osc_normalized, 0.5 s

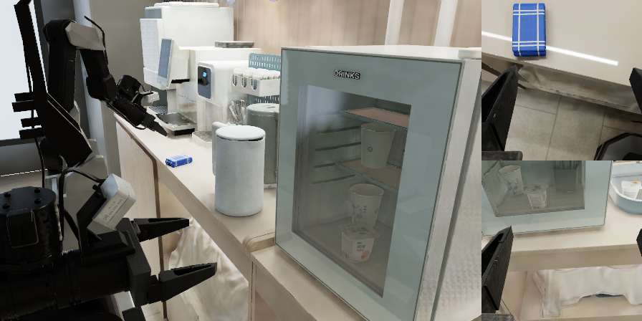R 128 -331 239, 100 1 -2, 1 -100 -9, 91. L 310 513 160, 72 19 -67, 24 -97 -1, 80. Camera -4 -720 494, 43 84 -33, 89 -45 1

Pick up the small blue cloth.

[0.000, 0.000, 0.000, 0.000, 0.000, 0.000, -1.00, 0.298, 0.387, -0.493, -0.068, 0.164, 0.027, -0.75]
